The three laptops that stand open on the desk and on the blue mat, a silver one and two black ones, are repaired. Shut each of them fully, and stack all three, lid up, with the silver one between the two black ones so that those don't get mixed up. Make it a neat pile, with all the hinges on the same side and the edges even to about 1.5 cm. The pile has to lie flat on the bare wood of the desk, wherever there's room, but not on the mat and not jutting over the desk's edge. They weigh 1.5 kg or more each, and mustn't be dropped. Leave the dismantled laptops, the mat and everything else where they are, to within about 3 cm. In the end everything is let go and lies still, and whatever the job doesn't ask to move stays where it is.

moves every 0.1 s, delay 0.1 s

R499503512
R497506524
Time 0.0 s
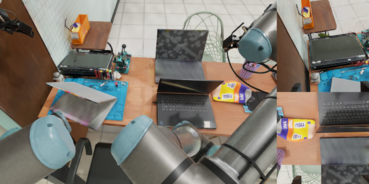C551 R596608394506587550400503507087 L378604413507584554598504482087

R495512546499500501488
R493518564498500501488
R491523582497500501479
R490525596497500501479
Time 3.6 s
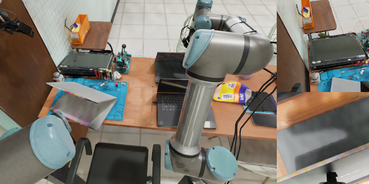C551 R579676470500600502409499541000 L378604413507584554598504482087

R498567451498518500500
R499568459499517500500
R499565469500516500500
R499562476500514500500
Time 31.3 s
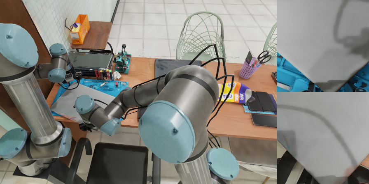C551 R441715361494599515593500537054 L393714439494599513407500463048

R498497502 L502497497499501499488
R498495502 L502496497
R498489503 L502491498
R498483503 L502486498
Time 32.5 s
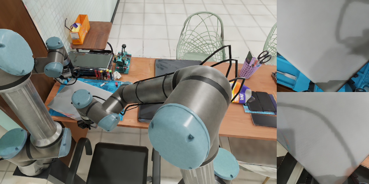C551 R442707360495599514593499537054 L393704439495599513407500464047

R497494505 L502499498
R497495505 L502499498
R497495505 L502500499
R497495505 L502500498
R497495505 L502500498
R497495504 L502500498
R497495504 L502500498
R496495504 L502500498
R502495504 L506500497
R508495504 L511501496499499500490
R514495504502499501490 L516501495
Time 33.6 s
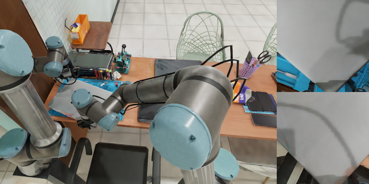C551 R442706360495599514593499537054 L393703439495599513407500463047

R519495503 L519501494499498500490
R521495503502498502490 L521501494
R522494503 L521501493
R522494503 L522501493499498500490
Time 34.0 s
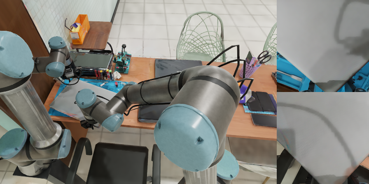C551 R446706360495599514593499538054 L397703438494599513407500462047

R519495503501498502490 L519501494
R519495503 L519501494
R519495503 L519501494500498499490
R520495503501498501490 L520501494
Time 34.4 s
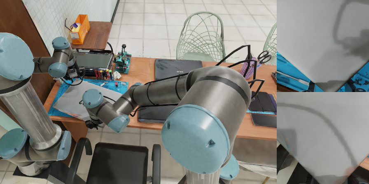C551 R452705360494599514592500539054 L401703437494599513408500461047

R520495503 L521501494
R521495503 L522502493500498500490
R521495503501498501490 L522502493
R522495503 L522502493
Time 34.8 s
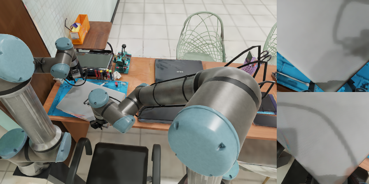C551 R458705360494599514591500541054 L406703436494599513409500459047

R519495503 L520502494499498500490
R518495504 L520501494
R519495503502498502490 L520501494
R520496503502498502490 L521501493
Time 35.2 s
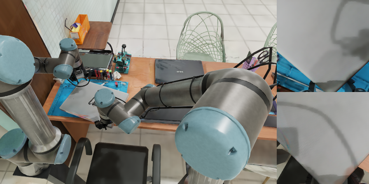C551 R463705359494599513591500542054 L410703435494599513409500458047

R521496503502498502490 L521502493499498499490
R521496503 L522502493
R521496503 L522502493
R521495503501498501490 L522502493
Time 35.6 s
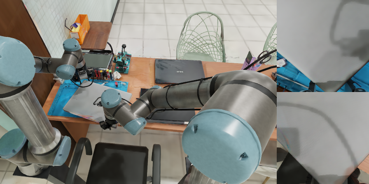C551 R469705359494599514590500543054 L415703434494599513410500456046

R518495503 L520502494499499500490
R519495503 L520501494
R519496503 L520501493499498500490
R520496503502498501490 L521501493
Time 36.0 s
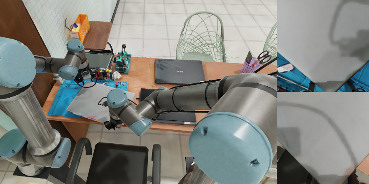C551 R474705359494599513590500545054 L419704433493599513410500455046

R521497503 L522501493
R521496503502498501490 L522501493499498499490
R522496503 L522501493
R522496503501498501490 L522501493
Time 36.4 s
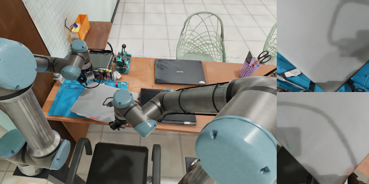C551 R480705359494599513589499546054 L424704432493599512411500454046

R519496503 L520501494499499500490
R519497503 L520501494499499500490
R519497503501498502490 L520501494499498500490
R520497503 L521501494
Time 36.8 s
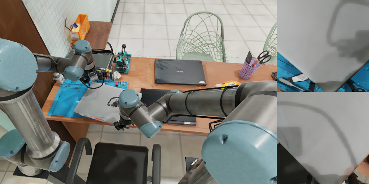C551 R485704359494599513588500547054 L428704431493599512412500453046

R521497503502498502490 L522501494
R521497503 L522500494500498499490
R522497503 L523500494
R522497503502498501490 L523500494
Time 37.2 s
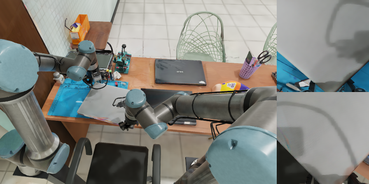C551 R491705358493599513587500548054 L433704430493599512413500451046

R519496504 L520500494
R519496504 L520500495499499500490
R519497504501498501490 L520501495
R520497504 L522501495499498500490
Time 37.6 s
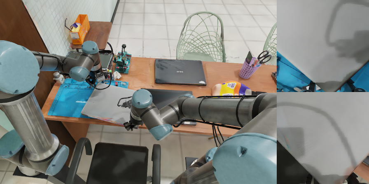C551 R497704358493599514587500550054 L437703429493599512413500450046

R521497504 L522501494
R522497504501498501490 L523501494
R522497504 L523500494500498499490
R522497504 L523500495
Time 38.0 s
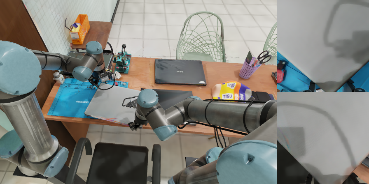C551 R502704359492599513586500551054 L441704429492599512414500449046

R519497504501498501490 L521500495
R519497505 L521500496499499500490
R520497505 L521501496
R521497505501498501490 L522501496499499500490
